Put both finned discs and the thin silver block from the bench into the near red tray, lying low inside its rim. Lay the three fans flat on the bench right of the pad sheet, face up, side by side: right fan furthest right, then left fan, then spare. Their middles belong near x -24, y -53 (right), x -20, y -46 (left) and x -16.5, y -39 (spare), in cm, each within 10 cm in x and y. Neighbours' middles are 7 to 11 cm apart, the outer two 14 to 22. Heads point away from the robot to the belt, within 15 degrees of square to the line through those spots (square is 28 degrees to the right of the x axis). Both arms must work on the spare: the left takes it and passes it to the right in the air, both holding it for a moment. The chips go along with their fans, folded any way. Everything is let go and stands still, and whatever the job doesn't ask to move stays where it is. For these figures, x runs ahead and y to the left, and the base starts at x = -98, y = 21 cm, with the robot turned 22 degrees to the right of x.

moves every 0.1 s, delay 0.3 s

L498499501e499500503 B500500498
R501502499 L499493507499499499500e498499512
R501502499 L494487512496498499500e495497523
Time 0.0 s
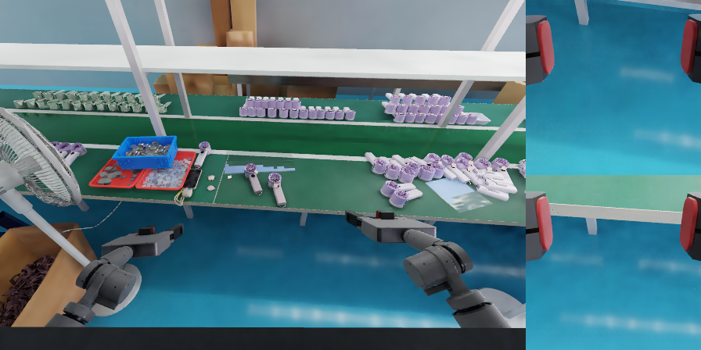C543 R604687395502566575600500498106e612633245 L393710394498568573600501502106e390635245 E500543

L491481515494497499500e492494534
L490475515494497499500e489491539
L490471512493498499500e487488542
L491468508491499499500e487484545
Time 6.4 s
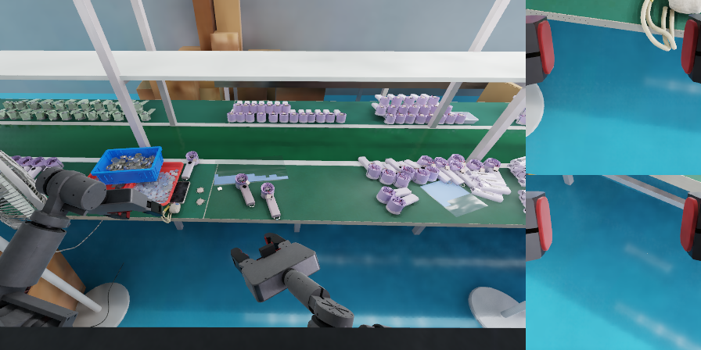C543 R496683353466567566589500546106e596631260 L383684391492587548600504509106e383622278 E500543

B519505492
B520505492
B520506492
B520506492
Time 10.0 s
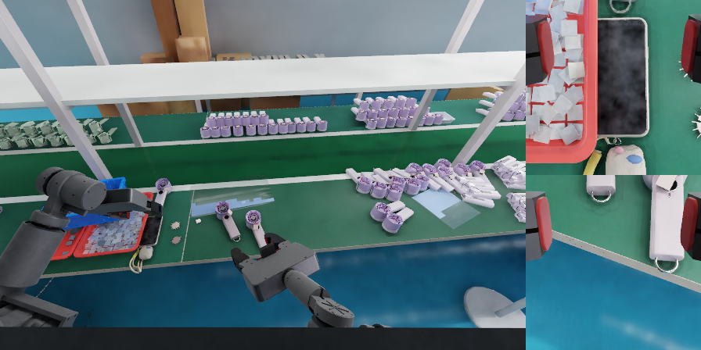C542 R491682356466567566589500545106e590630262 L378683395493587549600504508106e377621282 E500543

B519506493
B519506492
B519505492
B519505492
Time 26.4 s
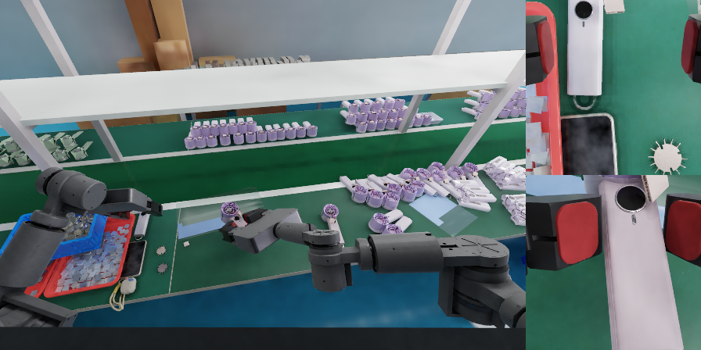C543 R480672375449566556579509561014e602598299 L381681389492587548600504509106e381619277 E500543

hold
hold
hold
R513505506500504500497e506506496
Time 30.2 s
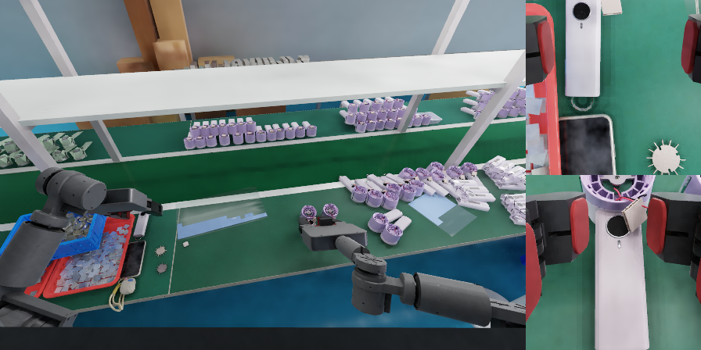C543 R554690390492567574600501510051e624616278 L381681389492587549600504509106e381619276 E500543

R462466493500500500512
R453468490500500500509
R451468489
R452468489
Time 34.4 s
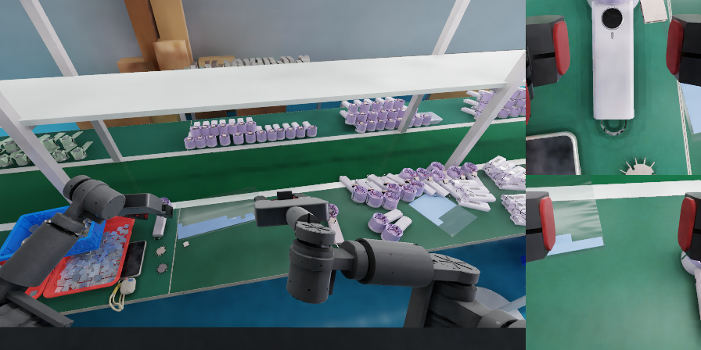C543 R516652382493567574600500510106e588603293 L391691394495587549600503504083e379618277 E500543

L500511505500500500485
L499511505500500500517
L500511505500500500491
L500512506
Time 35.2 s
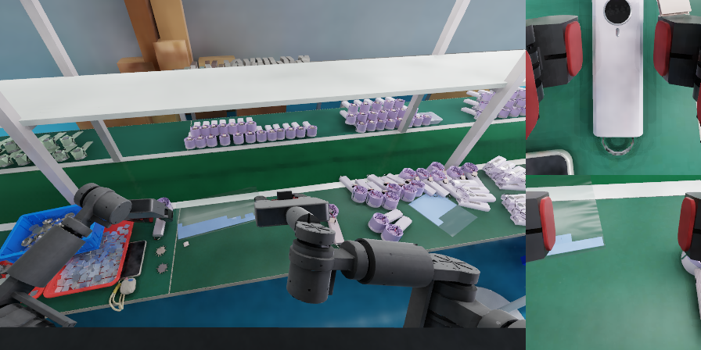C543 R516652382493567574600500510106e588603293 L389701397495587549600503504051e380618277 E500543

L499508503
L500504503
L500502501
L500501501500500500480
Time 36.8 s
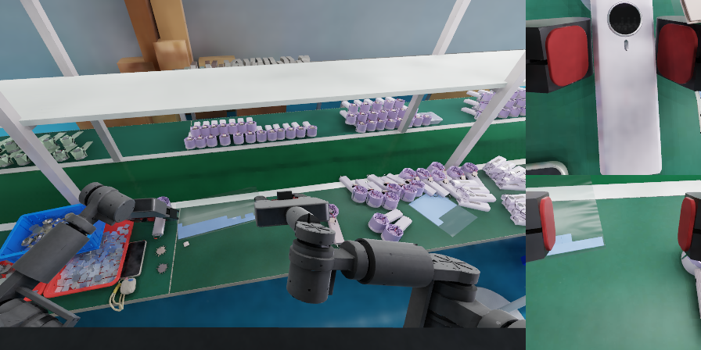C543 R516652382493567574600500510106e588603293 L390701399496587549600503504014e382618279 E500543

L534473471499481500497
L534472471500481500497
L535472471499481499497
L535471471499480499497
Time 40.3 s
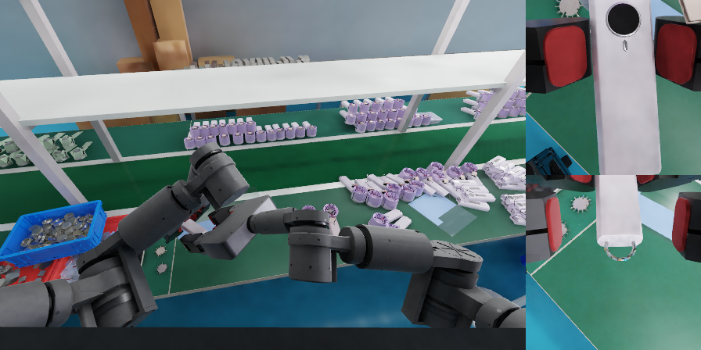C543 R453653352438567540559506581100e587597297 L434664363462589527563503578013e431600295 E500543

R494506504500499501496
R494506503500499501486
R494507504500500500510
R494507503
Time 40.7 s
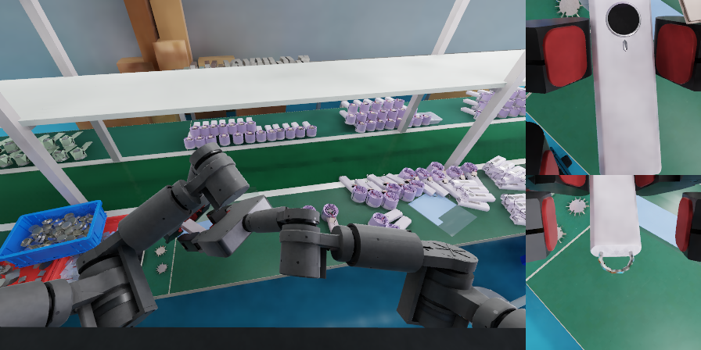C543 R450656355437567540558506581076e585597296 L434664363462589527563503578013e431600295 E500543

R494505502
R496503502
R497503502500500500483
R497504502500500500495
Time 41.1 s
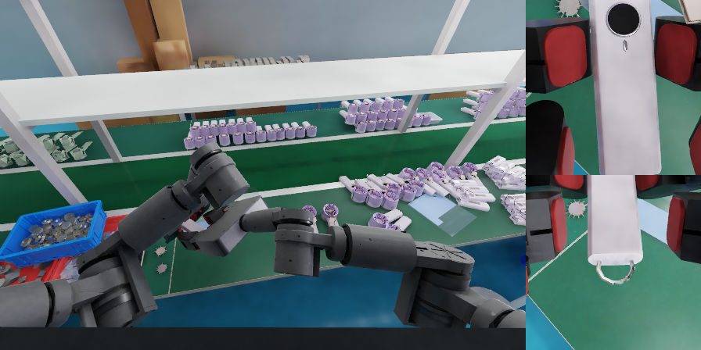C543 R448658356437567540558506581091e583597296 L434664363462589527563503578013e431600295 E500543

R496504502500500500507
R497503501
R497503501500500500507
R497503501
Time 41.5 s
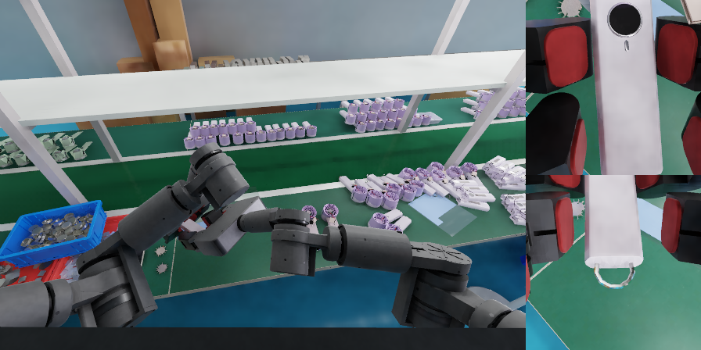C543 R447660357438567540558505581069e582597295 L433664363462588527563503578012e430600295 E500543

R497503502500500500510
R498501501
R498501501500500500488
R498502501500500500483
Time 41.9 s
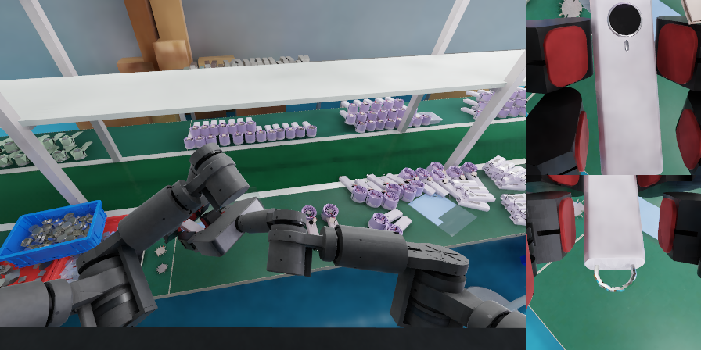C543 R446661357438567540558505581070e581597295 L433664363462588527562503578012e430600295 E500543

R498503501
R498503501
R498501501500500500478
R499501500500500500472
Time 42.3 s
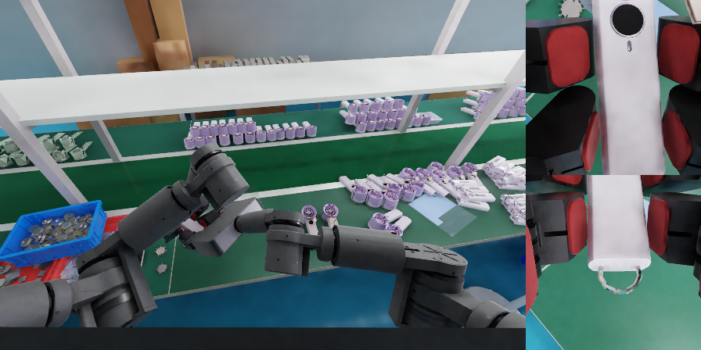C543 R445662358438567540558505581057e580597294 L432664363461588527562504578012e430600295 E500543

R499501500500500500468
R499501501500500500485
R499501501500500500488
R498501501500500500488
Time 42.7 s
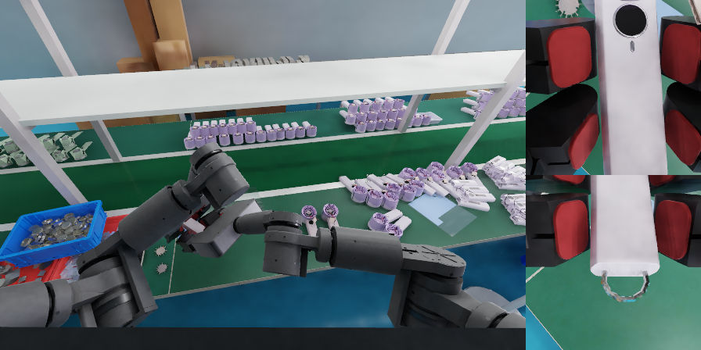C543 R444664358438567540558506581023e579597294 L434664363463589527563503578010e431600295 E500543

R498501501500500500488
R499501500e501497503
R499501500e502497503
hold
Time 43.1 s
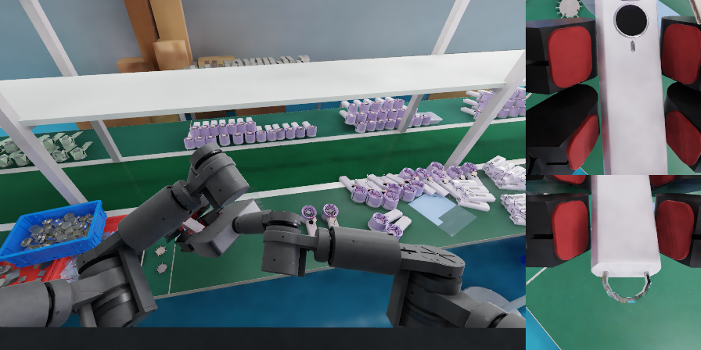C543 R444664358438567540558506581023e579597294 L433664364462588527563503578010e430600295 E500543

hold
hold
hold
hold
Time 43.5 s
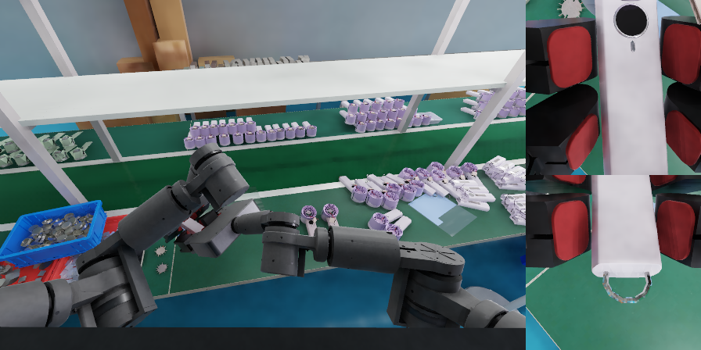C543 R443664358438567540558506581022e578596294 L433664363462588527562503578010e430600295 E500543

L500500500500500500540
L500500500500500500540
L499498500500500500540
L500497500500500499540e488493510
R500500500500500500491 L503487497500500500540e490486514
R500500500500500500492 L505477495500500500527
R500500501500500500492 L505470496500500500518
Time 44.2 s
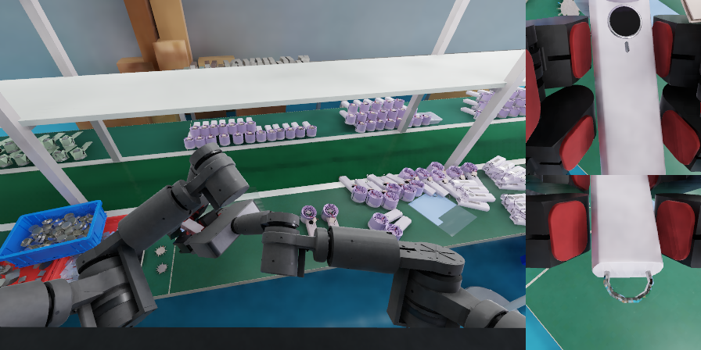C543 R443664357438567540558506581019e578596295 L433663363462589527562503578080e430598296 E500543

L502467498500500500507
L494471503e491477515
L487476507e482477517
L490487505
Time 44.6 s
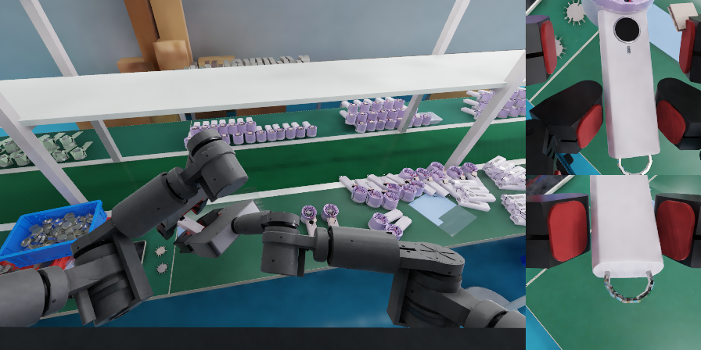C543 R443664358438568540558506581019e578596294 L434652362462588527562503578106e428592301 E500543

L497496501
hold
hold
hold
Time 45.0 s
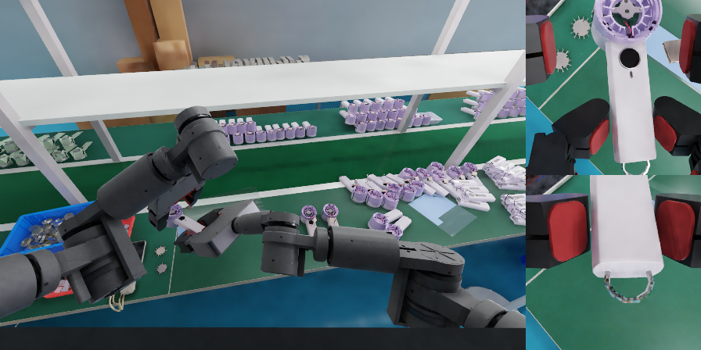C543 R443664358438568540558506581019e578596294 L431646364462588527562503578106e425586305 E500543

hold
R502501500e502503499
R508504502500502500492e505507497
R515509506500505500492e507513494
R523513509500507500492e509518490
R531516513500510499492e511523487
R539517516500512499492e512525483
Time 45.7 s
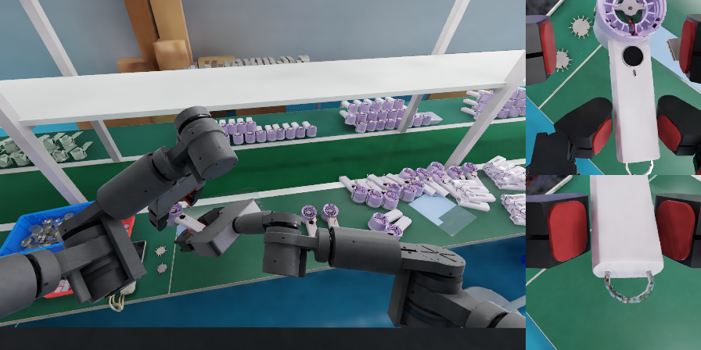C543 R444664359438567541559506580019e579598294 L431646364462588527562503578106e425586305 E500543

R547516518501514500492e515528479
R556516521502517500492e516530476
R563515522502519499492e516529473
R570513521502520499492e516527471
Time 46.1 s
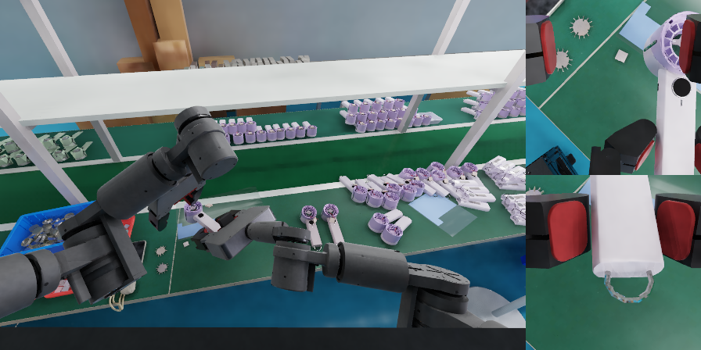C543 R458670365446567550571505570019e584607288 L431646364462588527562503578106e425586305 E500543

R576510519503520500492e517526468
R580508517503521500492e518524467
R581506513503521500492e515520468
R577503509503520500492e514517470
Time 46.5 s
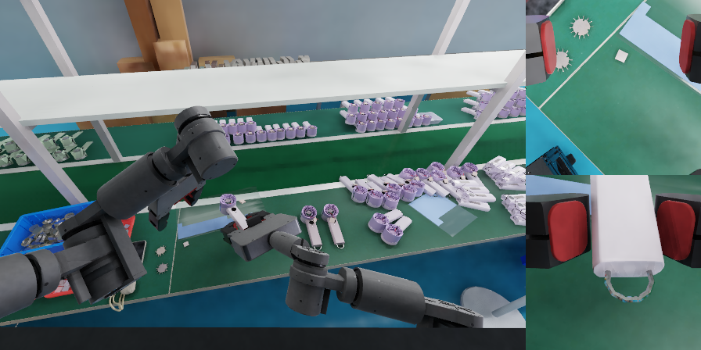C543 R489676375464565567589503545019e591619275 L431646364462588527562503578106e425586305 E500543

R571501505504517499492e512513473
R560499501503514499492e510510477
R545498500502511499492e507507483
R527499500502507500492e504504490
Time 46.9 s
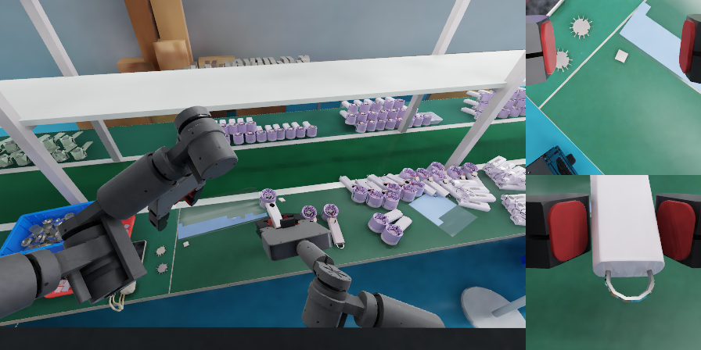C543 R521678379485562577598501518019e597627264 L431646364462588527562503578106e425586305 E500543

R510500499e503502495
R502500499
hold
hold
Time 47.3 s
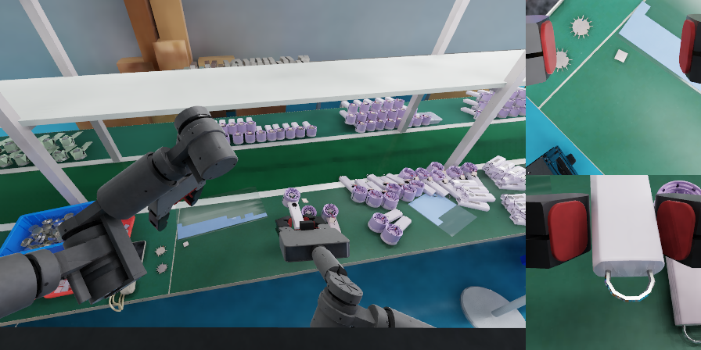C543 R534678379494560580600500507019e599629258 L431646364462588527562503578106e425586305 E500543

hold
R500506500 L499502500501501501500
R500512501 L498505499502502502500
R500514501 L498506498503502502500
R500514500 L497507498503502501500e488507501
R500514500 L497507497502502501500e487505502
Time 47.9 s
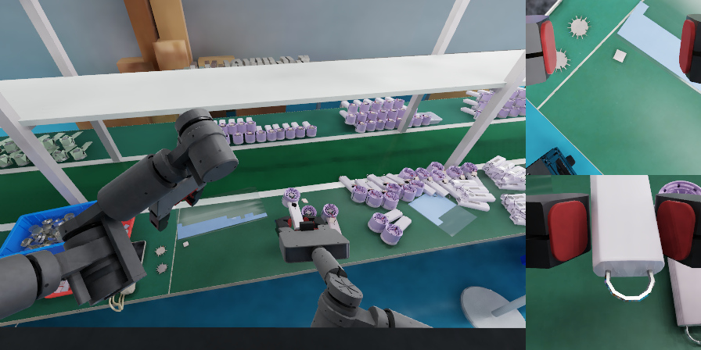C543 R534679379494560580600501507019e600629258 L431647364462588528563502577106e425587304 E500543

R500515500e505499503 L496507497502502502500
R499514500e505499504 L497506498503502502500
R500512500 L497505498502502502500
R500511500 L497506498502502502500
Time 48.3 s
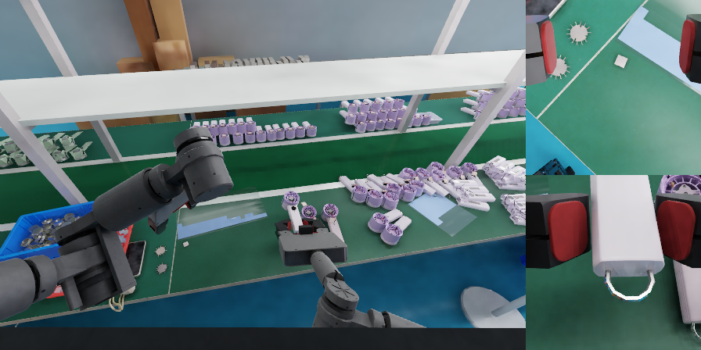C543 R534686379494560580600501507019e601630257 L430650363461586533566501575106e421591304 E500543

R500513500499499500492 L498506498503502502500
R499514500 L497507498503502502500
R500514500 L497506498502502502500
R500514500 L497507498502502502500
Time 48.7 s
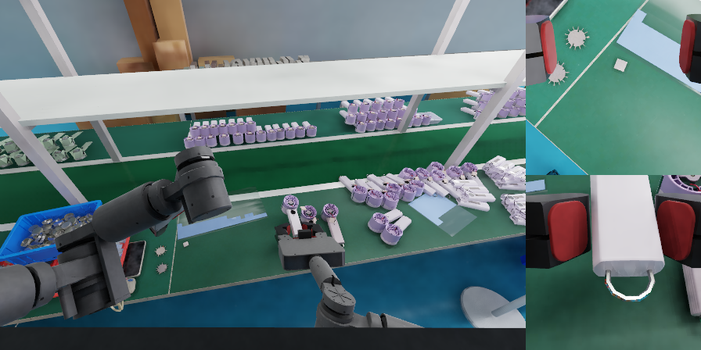C543 R534691379493560579600501508019e602629257 L429652362459583538568500573106e419595302 E500543

R500514501 L497507498503502502500
R500514501 L497506498503502502500
R499512500 L497505498
R499509499 L496508497503502502500e502525482
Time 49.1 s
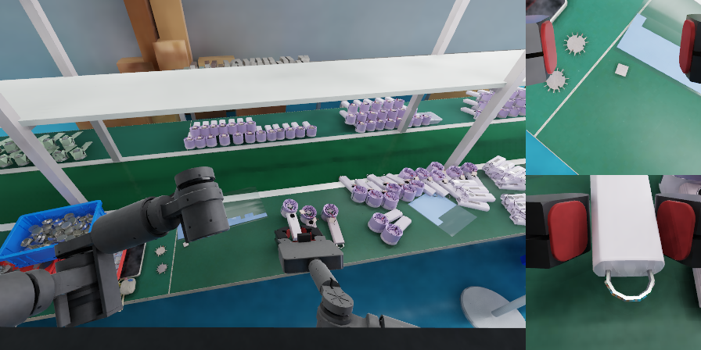C543 R534697379493561579600501508019e602630257 L428655361458580542570499571106e418599300 E500543

R500506498 L495512496505504503500e507540467
R500505499 L495514494506504504500
R500505499 L495512496505503503500
R500503499500500500514 L495512496505504503500
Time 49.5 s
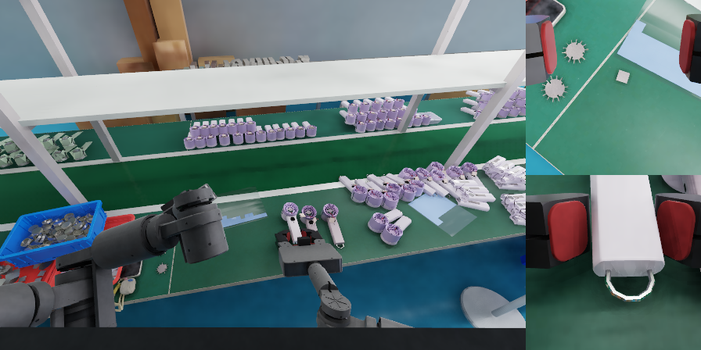C543 R535702379493561579600500508019e602630257 L426658360457577548573499568106e417607293 E500543

L494512496506504503500e502532457
L494513495505504504500
R500501500500500500491 L495511496505503503500
R500501500500500500493 L496512496505504503500e497521460
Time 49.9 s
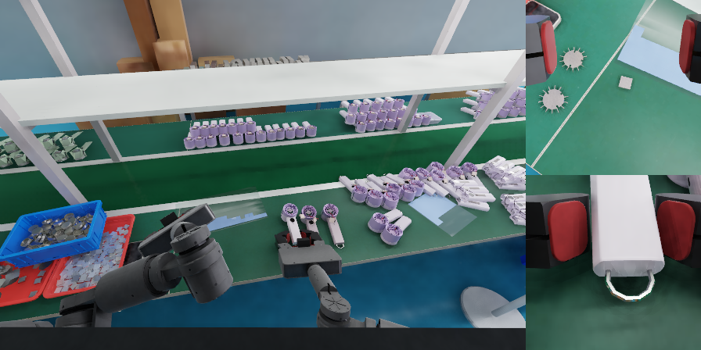C543 R534703379493561579600501508019e602630257 L424662359457571555577497564106e418620280 E500543

L495513495505504504500
R500500500500500500507 L494513495505504504500
R500500500500500500511 L494511496505504503500e490513465
R500500500500500500519e502498505 L495512496505504503500e488511465
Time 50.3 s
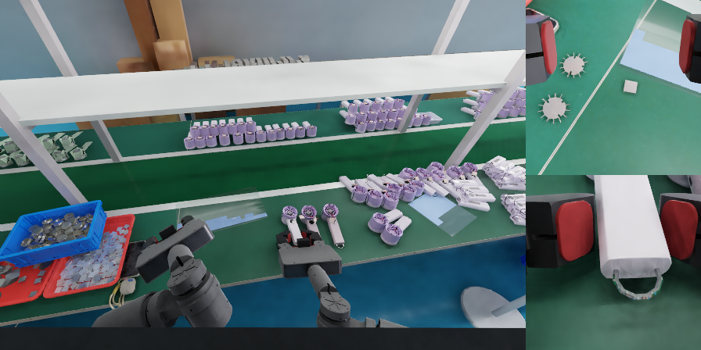C543 R534703379493561579600501508018e602630257 L422668357457564563581496559106e417630262 E500543

R500500500500500500515e502498505 L494512496505504504500
R501500501500500500516 L494513495505504504500
L495512496505504504500e487506470
R500500500500500500517 L496512496505504503500e488504467
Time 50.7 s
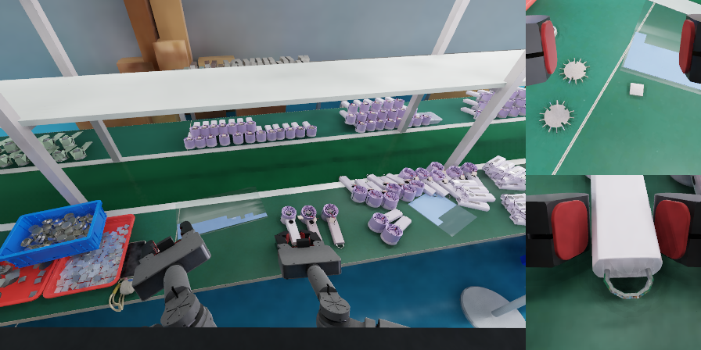C543 R533703378493560579600501509040e602630257 L420672356458557571584496554106e411635248 E500543

R500499500500500500523 L495512495505504503500
L494513495505504504500
L495511496505504504500e488500475
R500499500500500500521 L495511497505504504500e491500471
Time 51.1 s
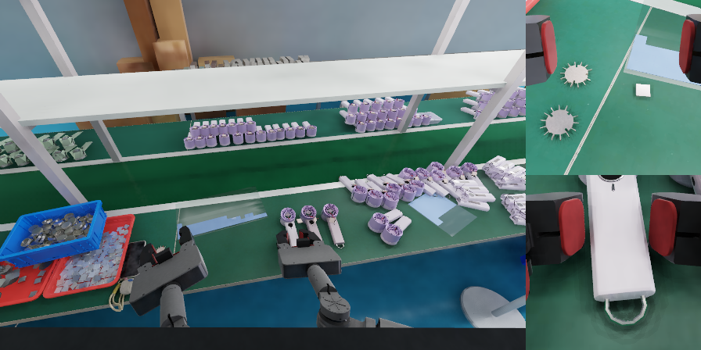C543 R534703379493561579600501508049e602629258 L418677354460549577587496548106e405636238 E500543

R500499500500500500521 L495513496505504504500
R499499500 L495513495505504504500
R500498500500500500508 L495511496505504503500e491498480
R500493500 L495511497505504503500e494497477
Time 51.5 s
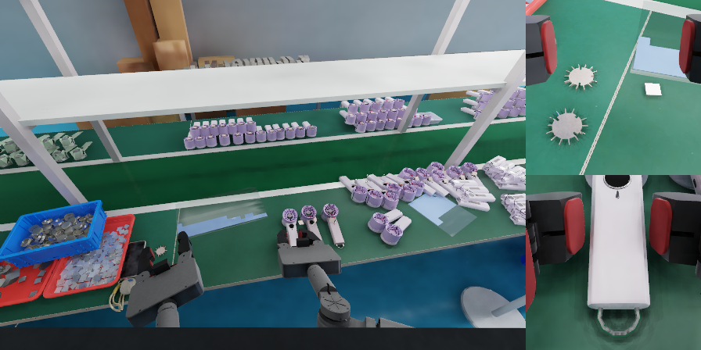C543 R533703379492561579600501509053e602629258 L416682352462541583590498543106e399636229 E500543

R500489500 L495513495505505504500
R500487500500500500507 L496513495505505504500
R501489500500500500513 L495511496505504504500e497498489
R500488500 L496508498504503503500e502498487
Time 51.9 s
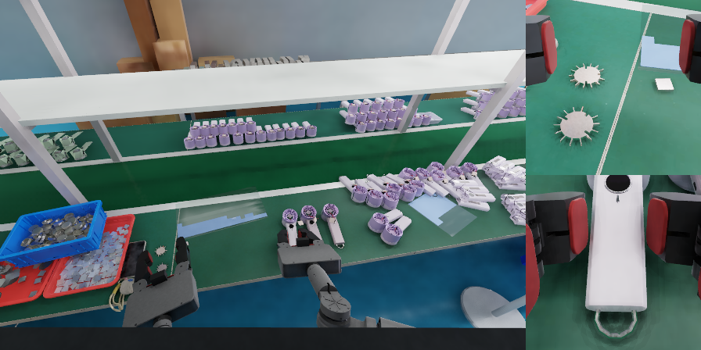C543 R533701378492561579600501509051e603629258 L414686351464534587592499538106e396636223 E500543

R500486500 L498508497503503502500
R500485500500500500511 L498507498503503502500
R500486500 L497507498503502502500
R500487500 L497506498503502502500e502500498
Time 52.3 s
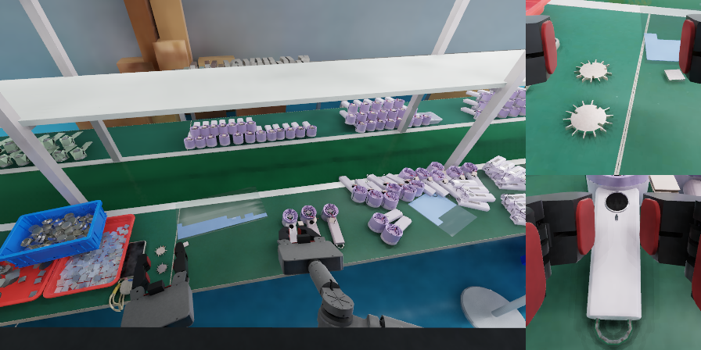C543 R533695379492560579600501509063e603629258 L412691349468526591594501533106e393635220 E500543

R500488500500500500506 L498505498503502502500e503500497
R500489500 L498505498503502502500
R501493500500500500510 L499503499
R500494499500500500540 L499502500501501501500
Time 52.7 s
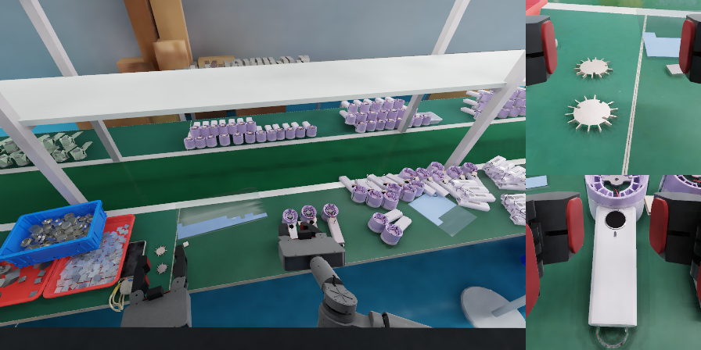C543 R534690379492560579600501509045e603629259 L411694348470521593595503530106e392635220 E500543

R500493499500500500540 L498504499502501501500
R500492500500500500519 L498504499502501501500
R500492500500500500506 L498503499502501501500
R500493500500500500507 L499502500502502501500
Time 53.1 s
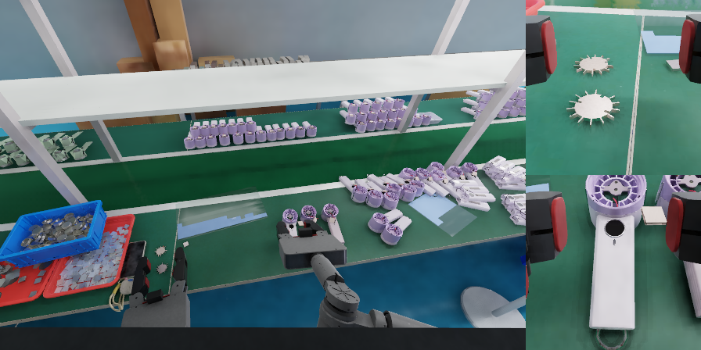C543 R534687378492560579600501509102e603629259 L411696348472518594596504528106e393635221 E500543

R500494500 L498502500
R500495500 L498502499e503500498
R500495500e500498506 L499502499501501501500e504500499
R500496500e500498506 L500503499
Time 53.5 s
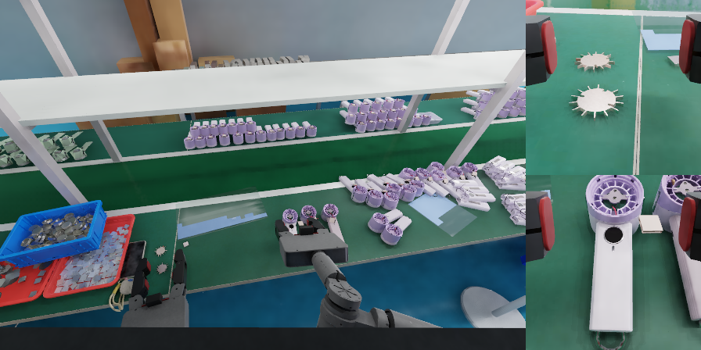C543 R534684379492560579600501509106e603629260 L410697348474516595596504526106e393635222 E500543

R499495500 L499503500
R500496500 L499501500501500501500
R500496500 L499501500
R500496500 L499502500501501501500
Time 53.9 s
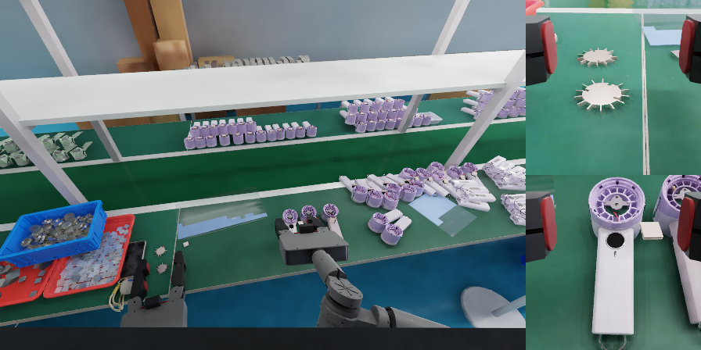C543 R534682379492560579600501509106e603628261 L410698347474515596597505525106e393635222 E500543

R500496500 L499502499
R500496500 L499501499501501500500
R500496500 L499501500502501500500
R500496500 L499502500
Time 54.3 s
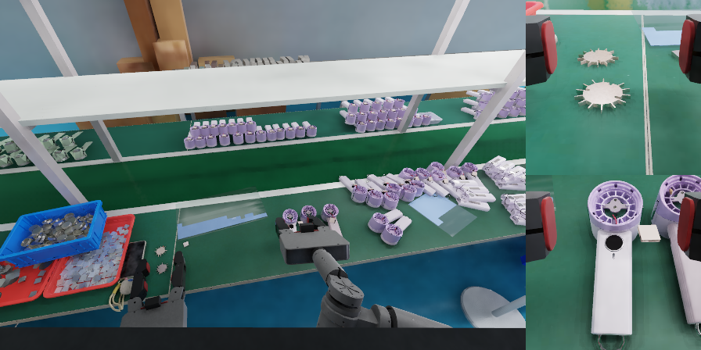C543 R534680379493560579600501509106e603628261 L409699347475513596597506524106e394635224 E500543

R500496499 L499501500
R500497500 L500501500500500501500
hold
hold
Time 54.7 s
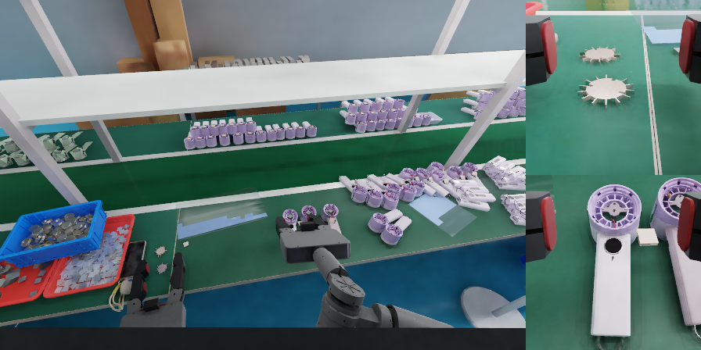C543 R534679379493560579600501509106e603628262 L409700347476511596597505523106e395636225 E500543

hold
hold
L499501499
L499502499
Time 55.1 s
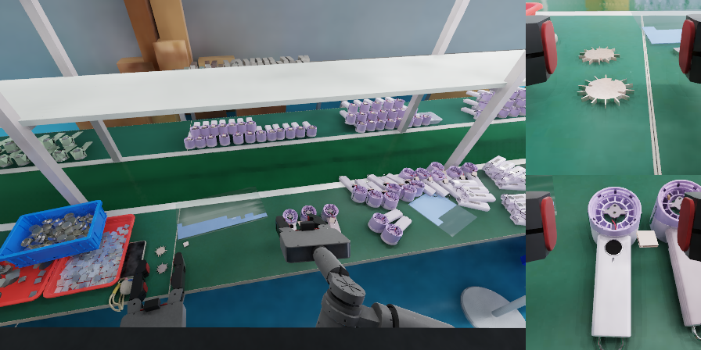C543 R534679379492560579600501509106e603628262 L409700347476511596597506524106e395636225 E500543

L499504499501500500500
L499504499
L499503499
L498503499
L498503499500501499500
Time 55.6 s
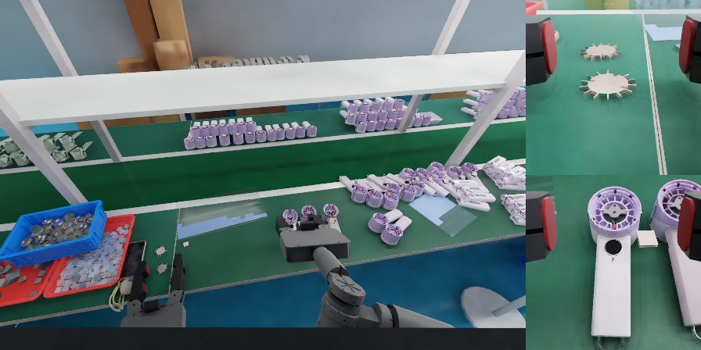C543 R534679379492560579600501509106e603628262 L408701346476511596597506523106e396636226 E500543

L499503499
L499503499
L499502499
L499502500
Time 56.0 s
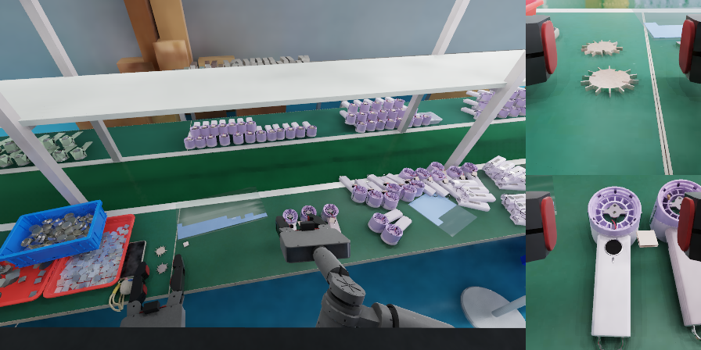C543 R534679379492560579600501509106e603628262 L408702346477510597597505523106e397636227 E500543

L500503500
L500504500
L500503500
L500502500
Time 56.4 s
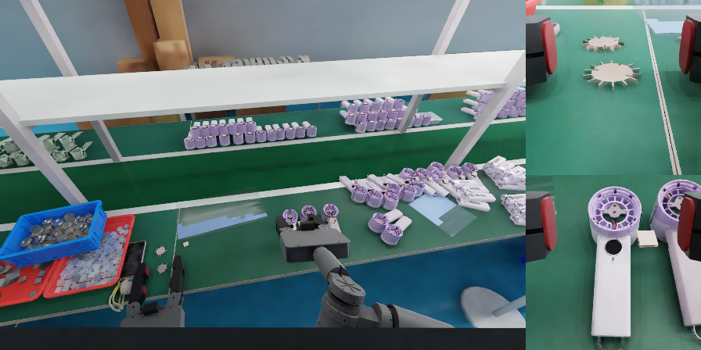C543 R534679379492560579600501509106e603628262 L408704345477511597597505523106e397636227 E500543

L500502500
L500502500
L500502500
L500502500
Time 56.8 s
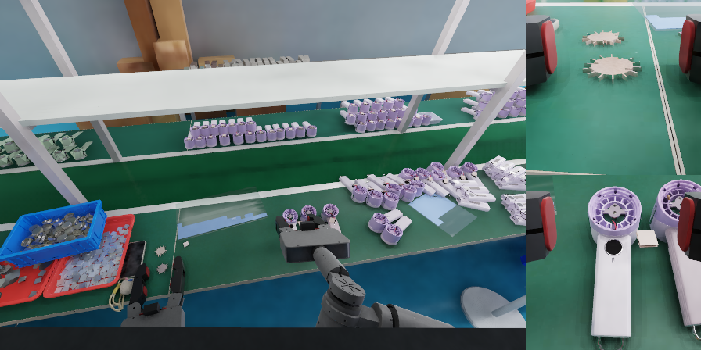C543 R534679379492560579600501509106e603628262 L408705345477511597597505523106e398636229 E500543

L500502500
L500502501
L500500500
L500500500
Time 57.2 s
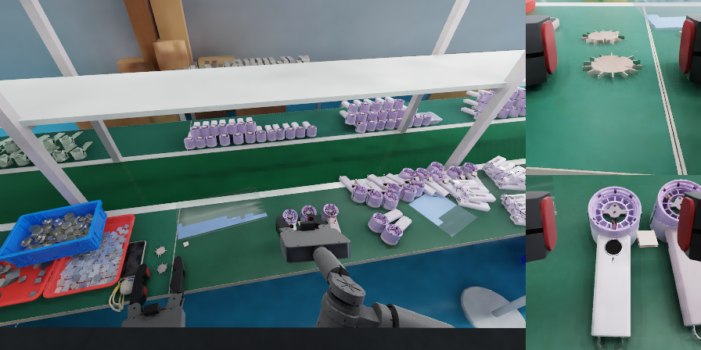C543 R534679379492560579600501509106e603628262 L408705345477510597597505523106e399636229 E500543

hold
hold
L500501500500500500480
L500501499500500500480
